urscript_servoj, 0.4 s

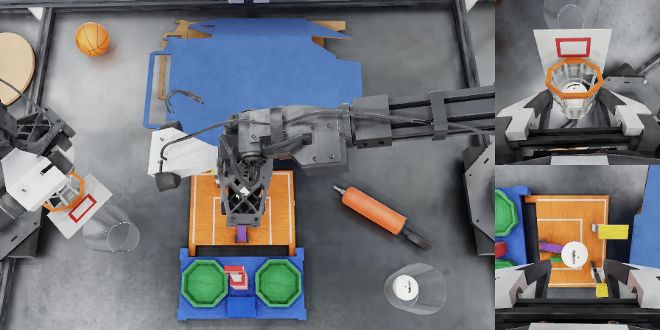R joints 0 23 -8 -1 68 1, 3 22 120, 1 11 -99, 100 0 1, 59. L joints 14 -40 57 -8 69 58, 8 306 130, -12 -11 -99, -75 66 2, 57. Camera -173 -7 781, 30 2 -95, 0 -100 -2
servoj([-0.0048, 0.4070, -0.1311, -0.0254, 1.1866, 0.0137]) # right
rq_move(70) # right
servoj([0.2375, -0.7025, 0.9874, -0.1451, 1.2088, 1.0101]) # left
rq_move(75) # left

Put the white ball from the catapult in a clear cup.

servoj([-0.0063, 0.4457, -0.0758, -0.0279, 1.0934, 0.0158]) # right
rq_move(72) # right
servoj([-0.0376, -0.5489, 0.8684, 0.0549, 1.3215, 0.6871]) # left
rq_move(97) # left
